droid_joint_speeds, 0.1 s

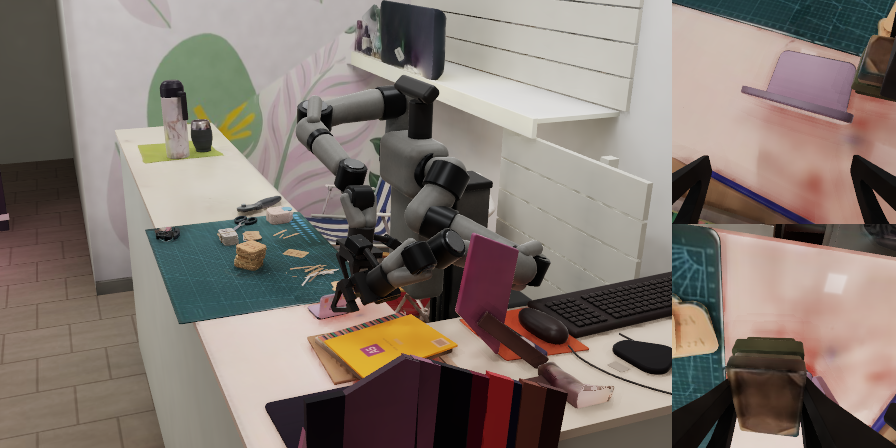R joints -90 -10 -80 -94 -11 1 -75, 259 261 51, 13 3 -99, -12 99 1, 36. L joints 49 60 84 -129 38 21 -92, 306 365 62, 38 -62 -68, -90 -42 -12, 89. Camera 819 1704 757, -32 -88 -34, -94 34 0

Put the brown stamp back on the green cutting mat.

[0.04, -0.05, 0.03, 0.25, -0.03, -0.24, 0.00, 0.67, 0.00, 0.00, 0.00, 0.00, 0.00, 0.00, 0.00, 0.00]
